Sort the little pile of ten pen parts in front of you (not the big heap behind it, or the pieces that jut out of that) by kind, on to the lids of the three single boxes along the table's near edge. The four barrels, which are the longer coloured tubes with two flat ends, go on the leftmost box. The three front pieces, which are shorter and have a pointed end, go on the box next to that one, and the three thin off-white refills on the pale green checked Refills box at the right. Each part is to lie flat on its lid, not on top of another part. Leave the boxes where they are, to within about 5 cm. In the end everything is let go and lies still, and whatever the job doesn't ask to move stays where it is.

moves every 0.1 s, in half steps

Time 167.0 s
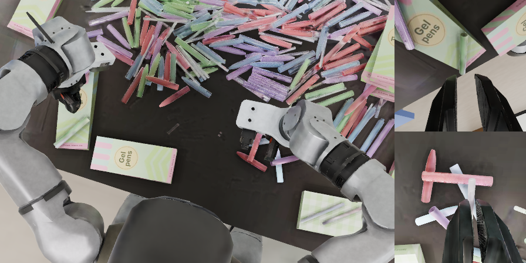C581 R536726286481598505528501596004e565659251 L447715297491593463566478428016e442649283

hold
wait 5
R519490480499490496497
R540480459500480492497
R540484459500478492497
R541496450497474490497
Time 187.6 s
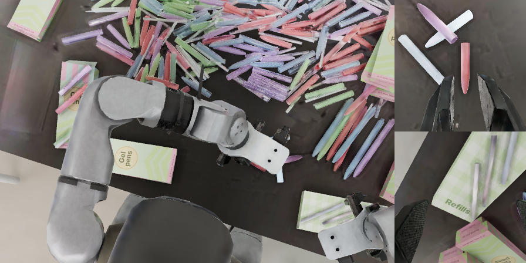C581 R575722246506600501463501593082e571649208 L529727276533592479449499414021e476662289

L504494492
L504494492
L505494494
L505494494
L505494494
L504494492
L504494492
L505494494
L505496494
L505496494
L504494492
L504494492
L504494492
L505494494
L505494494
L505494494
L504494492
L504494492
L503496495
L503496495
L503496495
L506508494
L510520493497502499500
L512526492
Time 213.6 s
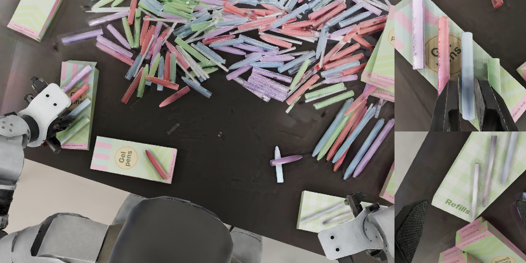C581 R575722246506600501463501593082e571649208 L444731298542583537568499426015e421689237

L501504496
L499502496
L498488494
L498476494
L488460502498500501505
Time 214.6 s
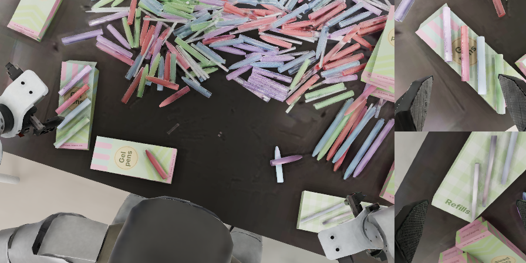C581 R575722246506600501463501593082e571649208 L436718301540584537568500426070e418683240

L475464508499498498518
L489482504499500498507
L496494501
hold
hold
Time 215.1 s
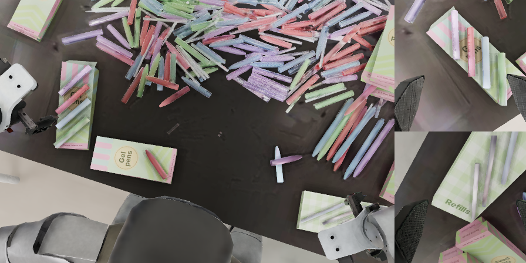C581 R575722246506600501463501593082e571649208 L434715302541584537568499427082e417680241

hold
hold
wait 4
R498500507503500501500e501500504
R490502528505502503500e506502519
R479504555508504504500e513504542
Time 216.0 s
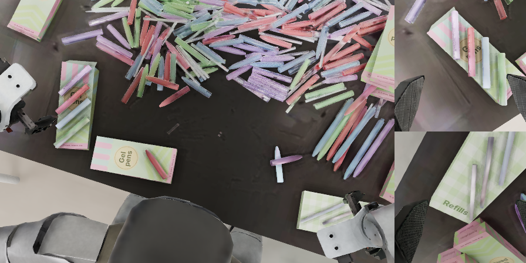C581 R574722248505600502463500593082e571649210 L434714302541584537568499427082e417680241

R465504582511508507500e516506564
R454504596509512510500e514506579
R442506597505514511500e507508592
R435510587500518508500e498510597
R427506583500518506500e488508598
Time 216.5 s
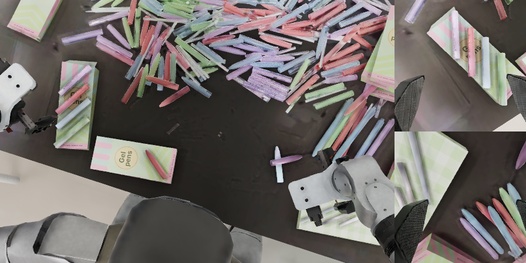C581 R561725267499600504467496594082e573652229 L434714302541584537568499427082e417680241

R427506569499518503500e479506594
R432506552496518499500e472504584
R442506537493516498500e471504570
R455502524495512497500e472502553
R474498518499508496500e482500531
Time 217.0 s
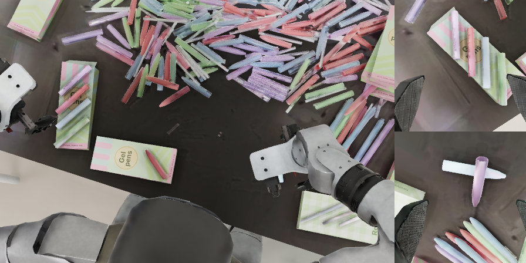C581 R547728274499600498475502597082e568654246 L434714302541584537568499427082e417680241

R490494514e490496514
R497492511
R499492509
R500492508
R500492508
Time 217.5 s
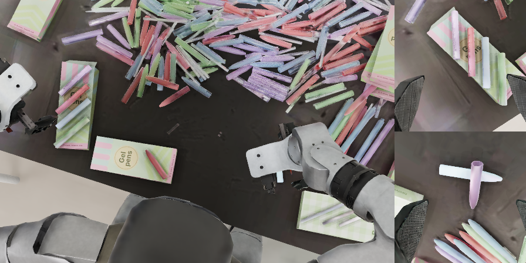C581 R546728275500600497477503597082e567654247 L434714302541584537568499427082e417680241

R499492509
R500494508
R500494508
R499494509
R500494508
R500494508
R500492508
R500492508
R500494508
R500494508
R500494508
R500494508
R500492508
R500492508
R500494508
R500494508
R500492508
R500492508
R500494508
R500494508
R500494508
R500496508502500499485
R500500508502500499485
R502504508504500499476
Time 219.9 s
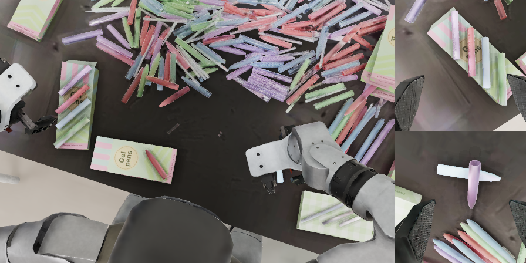C581 R546728275500600498477502597069e567654247 L434714302541584537568499427082e417680241

R502506506502500499484
R502506506502500499476
R504508505502498499483
R504508505502498499476
R504508505502498499484
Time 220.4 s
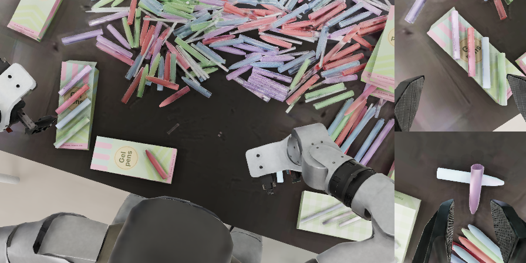C581 R546730275499600497477503597028e567655248 L434714302541584537568499427082e417680241

R502514508504498499491
R502522508
R502526508
R505526509
R505516509503498497477
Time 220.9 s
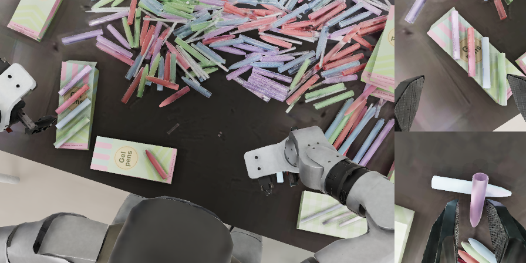C581 R546736275499600497477502597017e566658249 L434714302541584537568499427082e417680241

R505506509503498497477
R504498507503498497490
R504498507503498497491
R504498507503498497491
R504498507503498497491
R504484507
R502470508
R502448508
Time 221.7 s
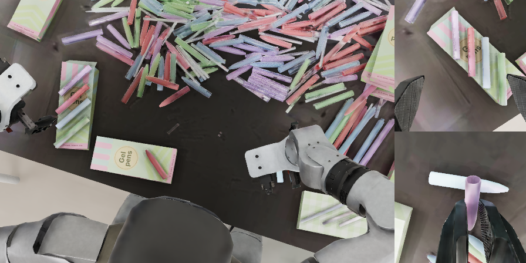C581 R546734276500600498476502597010e566658249 L434714302541584537568499427082e417680241

R501436504
R499452504
R495476504
R495492506
R498492507
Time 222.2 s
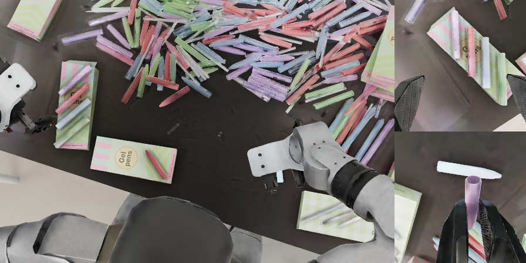C581 R547728275501600498476502597010e567653247 L434714302541584537568499427082e417680241

R498492507
R498492507
R498492507
R498492507
R498494507
R500494506
R500494506
R500494506
R500494506
R500494506
R500496506
